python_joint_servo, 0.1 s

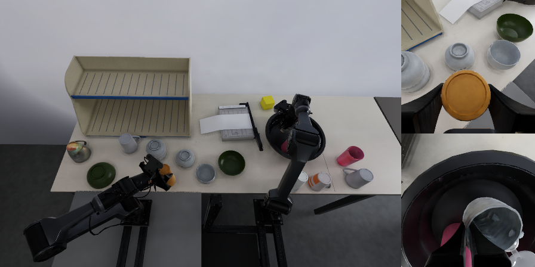R joints -17 123 -99 1 68 -57, 416 -447 107, 3 -2 -100, 60 -80 3, 3. L joints -48 33 -13 14 31 -18, 143 170 158, 54 -46 -71, -66 -75 -1, 58. Camera -181 33 1017, 52 -2 -86, -1 -100 2
right.servo_j([-0.288, 2.142, -1.721, 0.013, 1.191, -0.989])
right.gripper.move(0.003)
left.servo_j([-0.846, 0.568, -0.234, 0.245, 0.538, -0.307])
left.gripper.move(0.058)

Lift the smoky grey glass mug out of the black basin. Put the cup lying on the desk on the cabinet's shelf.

right.servo_j([-0.288, 2.141, -1.721, 0.013, 1.191, -0.989])
right.gripper.move(0.000)
left.servo_j([-0.852, 0.562, -0.229, 0.258, 0.528, -0.316])
left.gripper.move(0.016)
